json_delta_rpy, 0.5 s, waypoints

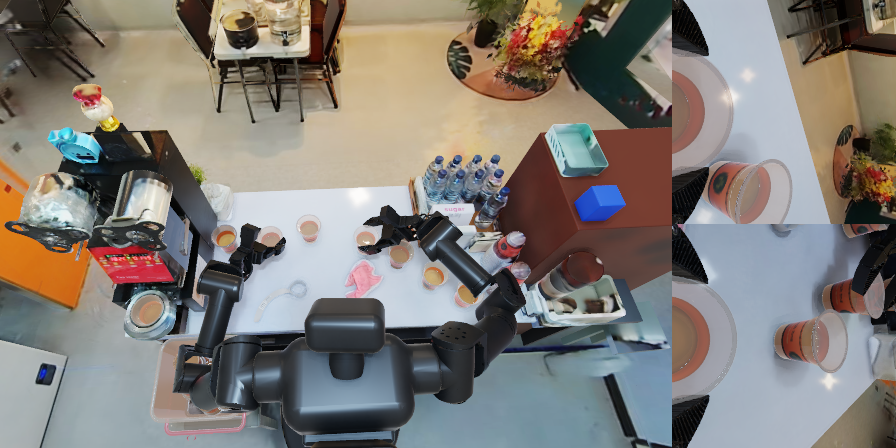R 509 -97 98, 19 75 -64, 97 -26 -1, 90. L 531 235 103, 75 -37 -55, -44 -90 1, 91. Camera -93 27 1328, 47 -2 -88, -4 -100 0

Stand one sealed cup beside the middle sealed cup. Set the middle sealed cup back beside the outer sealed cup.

{"right": {"position": {"x": 83.4, "y": 101.3, "z": 9.5}, "rotation": {"roll": 0.5, "pitch": -1.0, "yaw": 0.2}, "grip": 0.81}, "left": {"position": {"x": 16.2, "y": -46.7, "z": 1.9}, "rotation": {"roll": 0.1, "pitch": -0.8, "yaw": -9.2}, "grip": 0.82}}
